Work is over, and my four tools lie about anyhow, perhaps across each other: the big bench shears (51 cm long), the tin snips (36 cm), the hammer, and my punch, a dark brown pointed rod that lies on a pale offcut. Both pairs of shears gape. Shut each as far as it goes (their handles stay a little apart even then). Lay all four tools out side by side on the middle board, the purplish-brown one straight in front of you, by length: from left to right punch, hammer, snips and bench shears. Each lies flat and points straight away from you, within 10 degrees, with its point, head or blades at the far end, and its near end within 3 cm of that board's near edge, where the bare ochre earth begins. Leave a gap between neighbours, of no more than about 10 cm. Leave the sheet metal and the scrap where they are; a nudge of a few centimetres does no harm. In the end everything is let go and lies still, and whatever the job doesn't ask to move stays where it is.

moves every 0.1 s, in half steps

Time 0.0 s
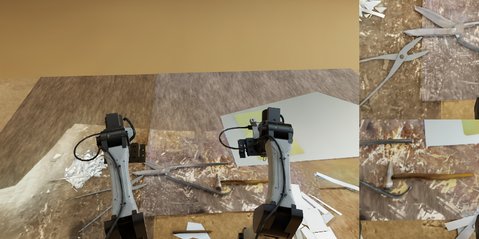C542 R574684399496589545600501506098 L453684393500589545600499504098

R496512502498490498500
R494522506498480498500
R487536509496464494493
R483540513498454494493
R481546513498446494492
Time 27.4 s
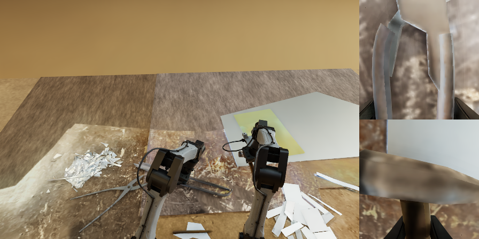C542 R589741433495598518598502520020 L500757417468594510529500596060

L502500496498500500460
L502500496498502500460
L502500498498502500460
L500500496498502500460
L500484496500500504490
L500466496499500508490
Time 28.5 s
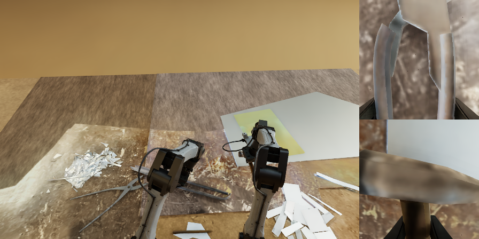C542 R589741433495598518598502520020 L496755411461592497527515595059

L523352552527502484490
L527370550531502484490
L519390543531502488490
L513402537529502490490
L513404537531502490490
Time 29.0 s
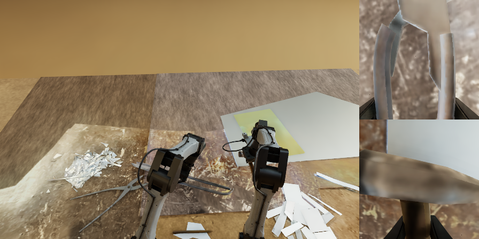C542 R589741433495598518598502520020 L498748412464593496528515595059

L513404539531502492490
L511404539531500492490
L511406537531500492490
L508418533529500492490
L504430522522500496490
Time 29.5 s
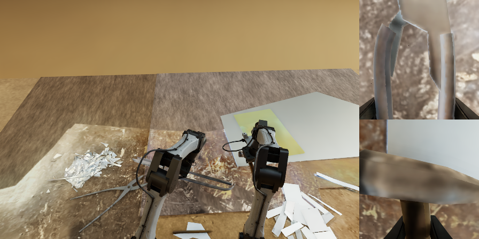C542 R589741433495598518598502520020 L500742416467594503529507596059

L503448514516500497490
L501472508510500499490
L502492502
hold
L502506500
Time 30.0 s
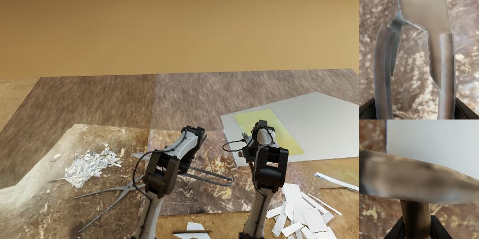C542 R589741433495598518598502520020 L499736417467594508529501596059

L500506500
L500506498
L502506498
L500506498
L500504498
L498504498
L500504498
L500504498
L510504505498512500490
L519504513498522500490
L532504524498536500490
L544504531498548502490
L553504540498556502490
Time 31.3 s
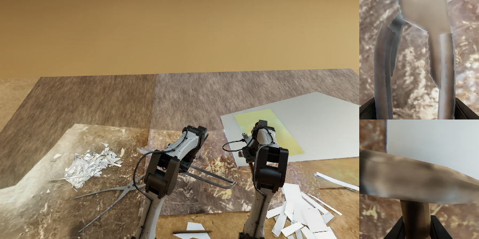C542 R589741433495598518598502520020 L503735420470594514542500591059

L557508544498560502490
L553516544496560504490
L551522542494560506490
L553524542494560506490
L557520544494562506490
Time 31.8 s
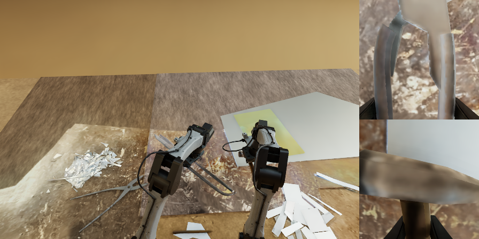C542 R589741433495598518598502520020 L511734428476594524570500572059

L561518544494562504490
L563516544496562502490
L563518542496562500490
L563518542496562500490
L565518543496562500490
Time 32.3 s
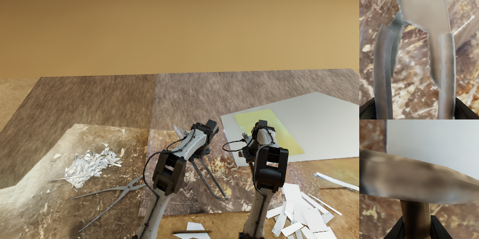C542 R589741433495598518598502520020 L519735434483594529588501547059

L567516543496562500490
L566520539498564498490
L562524534498564498490
L554552526496550498490
L549572523496536498490
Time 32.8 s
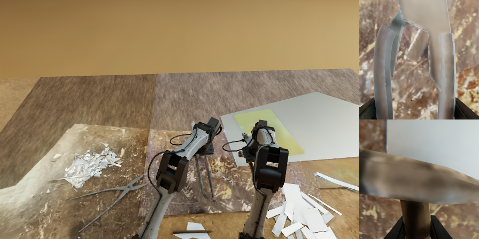C542 R589741433495598518598502520020 L527737441493594533599502515059

L541584517496524496490
L530572504492518497490
L521572491490514499490
L519572489490510499490
L517572491492508499490
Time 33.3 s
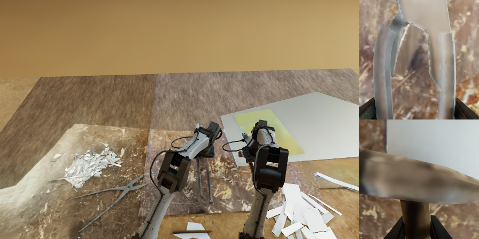C542 R589741433495598518598502520020 L530746444496594535600501508059

L517566491492508497490
L517562491492508497490
L517558491492508497490
L517556491492508497490
L517556491492506497490
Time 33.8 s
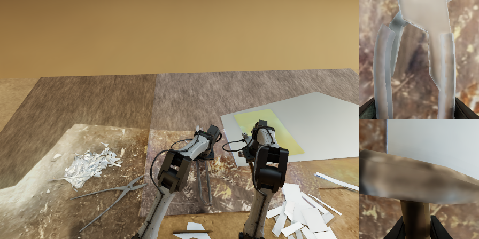C542 R589741433495598518598502520020 L530751444496594535600501508059

L517558489492506499490
L515556489490506499490
L515552489492506497490
L515544491492506497490
L517538491492506497490
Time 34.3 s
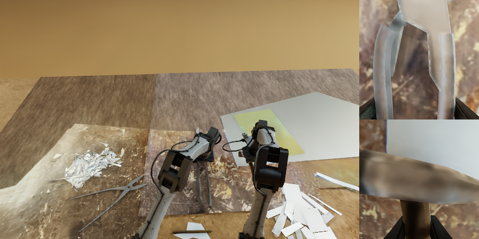C542 R589741433495598518598502520020 L530754444496594534600502508059

L517534491492506497490
L517534493494506498490
L517528493494506498490
L514518495496506498490
L509512493496504498490
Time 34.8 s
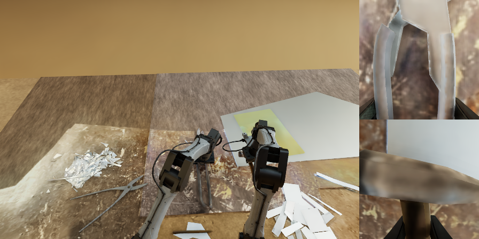C542 R589741433495598518598502520020 L531757444496594533600501506059

L506510494496504498490
L504508494
L504508494
L502508496
L500508496
L500508496
L500508496
L500508496
L500508496
L500508496
L500506498
L498506498
L500506498
L500506498
L498506498
L500506498498500500526
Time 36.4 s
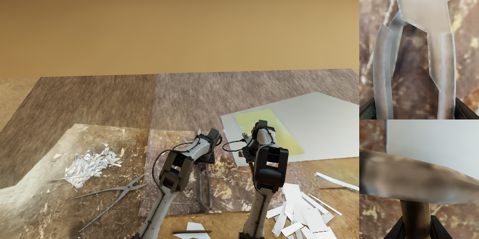C542 R589741433495598518598502520020 L532757444498594533600501505059

L498506498498500500526
L498506498498500500522
L494506500
L492506501
L492506501
L492482501
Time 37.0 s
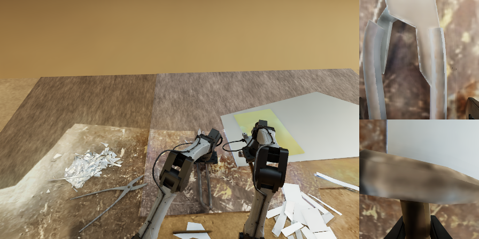C542 R589741433495598518598502520020 L533757443500595532600499503084

L492460501
L494434506
L493418510504496500500
L470422500504504500500
L449432490502510500500
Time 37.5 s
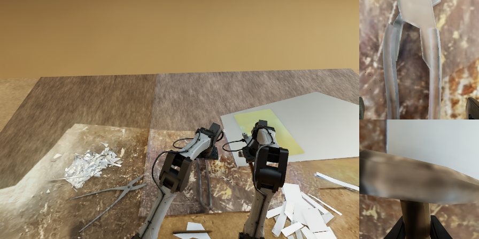C542 R589741433495598518598502520020 L532747441498596530600501502084

L435440478500516502500
L420446474498520502500
L414458470498524502500
L410474462496528504500
L434484469496524502500
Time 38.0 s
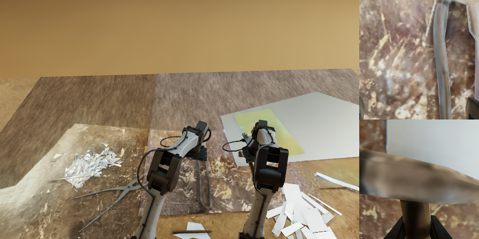C542 R589741433495598518598502520020 L517742436499596527599503490084

R482500499 L436486468494526502500
R462500499 L432486465494526502500
R448500498 L417484458494528502505
R450500497 L434480471498522500505
R436498492 L436480470498524500500
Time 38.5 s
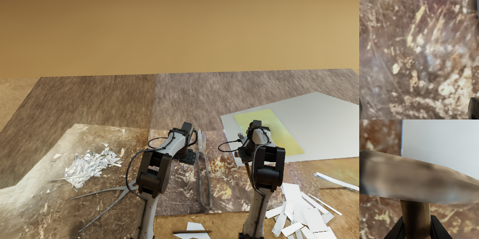C542 R584743433495598517598502520020 L503741431501597522597505477088

R428492493 L434486463496528500500
R412488492 L421490456494530502500
R428480495 L436486468498524502500
R432478495506502498490 L438486468498526502500
R430478493506504498490 L434488461496528500500
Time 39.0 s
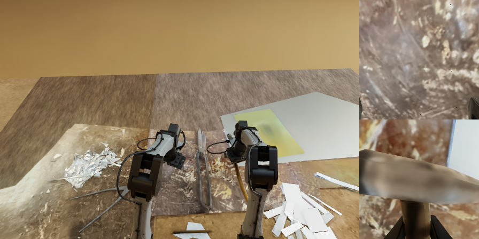C542 R570744433495599516598502520020 L490741425502598518593505463088

R418482492504504498490 L421490456494530502500
R432482491 L436490464496524500500
R434482493506504500490 L441490460496526500505
R434482493506504498490 L437492456494528500505
R422482493506504498490 L423494451492530501500
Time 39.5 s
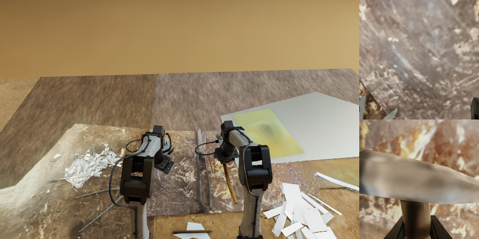C542 R556744433496599516598501520020 L476740420503599514587504451092

R434482491 L441494460496524502500
R434482495 L443494458496528502500
R432482497 L437494454494528500500
R420480500 L423494449492530501500
R434480503 L443494460496524500500
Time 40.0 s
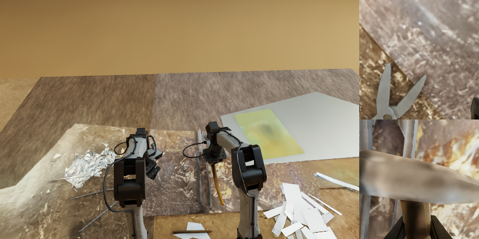C542 R541743431496598517598501520020 L461740414502600509579504439092

R433484507 L447494460496528500500
R432494503 L439494454494530500500
R420498502 L425494449492530501500
R432500499 L445496458496526500500
R434500501 L447496458496528502500
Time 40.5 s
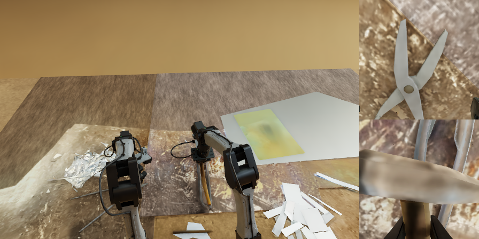C542 R528742431495598518598501520020 L448740408502600505570502428092

R432498503 L441496454494530502500
R418498504 L425494449492530501500
R432498501 L443494458494524502500
R430498501 L448494466496524504505
R428498501 L450494470498524504505
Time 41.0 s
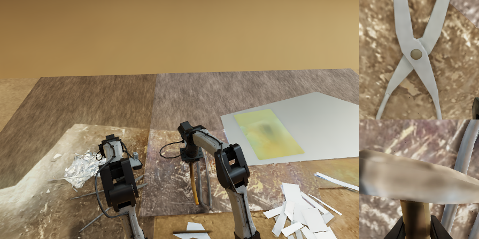C542 R514742432496598517598500520020 L436740402502600501559499419095

R414498504 L440494466496524504500
R404500499 L456494473496518504500
R404500499 L475494484498514504500
R406498500 L490494495500508502500
R412514500 L492494495
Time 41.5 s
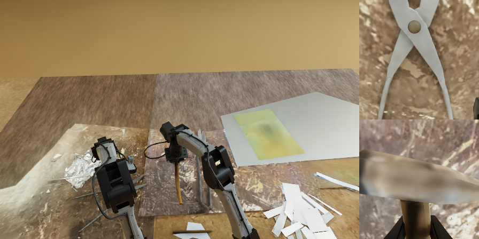C542 R496742432496598517598500520020 L431740398501600499552499415096

R422526501 L494494498
R434534499 L494494498
R458526497 L494494498
R476526500 L494496498
R488522501 L496496498
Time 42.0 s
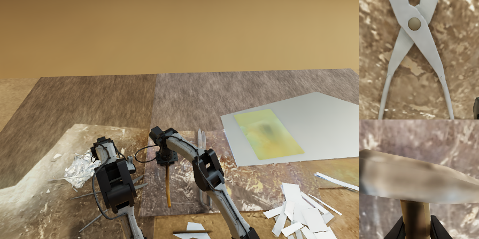C542 R486748432496598517598500519020 L430740398501600499552499414096

R492526501
R496534494
R501536486496498494490
R501530488496498496490
R499530492
